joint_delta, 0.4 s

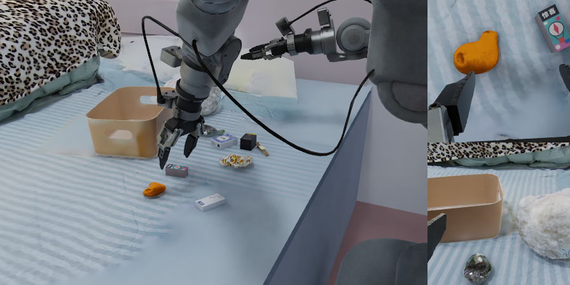R joints -100 76 34 127 13 -10 -4, 427 -209 229, 96 15 -25, 15 -99 -1, 100. L joints -8 -34 75 -111 -114 26 -47, 429 191 72, 31 -7 -95, -25 -97 -1, 71. Camera -35 964 499, 40 -83 -39, -90 -43 0

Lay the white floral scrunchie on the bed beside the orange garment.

L554344481434411323277501
